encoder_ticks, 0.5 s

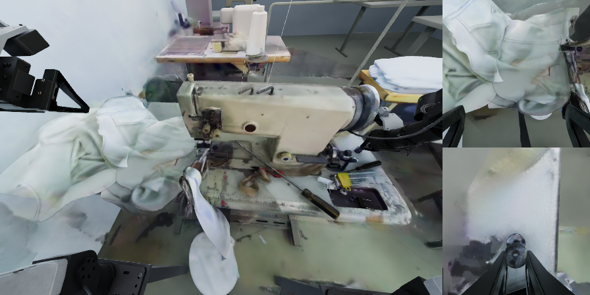R joints -25 118 82 -32 -11 -24, 438 -481 47, 43 1 -90, 3 -100 0, 21. L joints 13 76 99 -84 7 12, 271 354 322, 49 -1 -87, 0 -100 1, 98. Camera 61 5 476, 62 9 -78, 9 -100 -5
1759,3385,2982,1687,1922,1769,21,2199,2914,3176,1089,2126,2181,98

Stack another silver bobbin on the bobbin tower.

1764,3412,2991,1703,1927,1781,17,2199,2914,3176,1089,2126,2181,98
